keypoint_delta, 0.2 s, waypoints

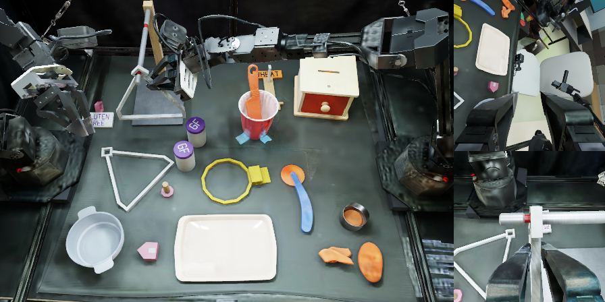R -171 610 558, -90 43 -1, -1 0 100, 9. L -235 490 342, 62 54 -57, 4 -75 -66, 30. Camera 812, 0 85 52, 100 0 0

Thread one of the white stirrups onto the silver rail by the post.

R500499510499499511500499494 L500500500500503503500497497
